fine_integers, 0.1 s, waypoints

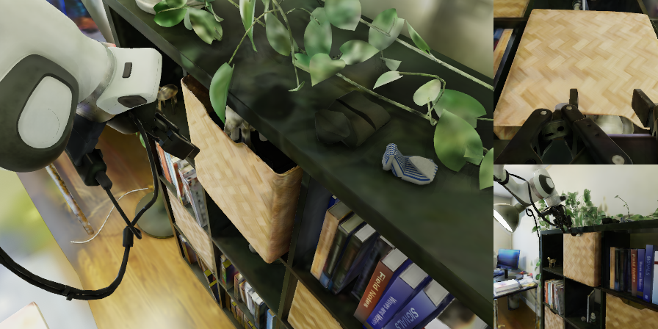R 510 102 331, 52 -5 -85, 7 100 -1, 59. Camera 305 -297 778, 43 49 -76, 75 -66 0
51021,10183,33072,798,25938,-415,5918

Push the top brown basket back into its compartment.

done
